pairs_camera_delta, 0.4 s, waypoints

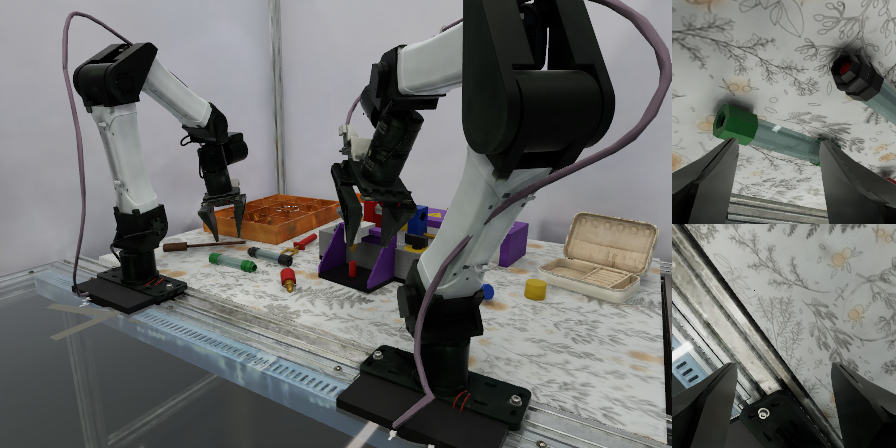R 47 18 706, -29 75 59, 92 4 39, 57. L -249 21 1046, 17 94 29, 98 -19 6, 50. Camera 350, -1 -97 -26

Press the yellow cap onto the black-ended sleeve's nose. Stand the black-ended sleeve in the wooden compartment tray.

R: position x=+59 y=+9 z=-27 rotation rx=-5.6 ry=+5.4 rz=-0.3 | L: position x=+26 y=-7 z=+6 rotation rx=-0.4 ry=-12.6 rz=-2.4 grip=-2
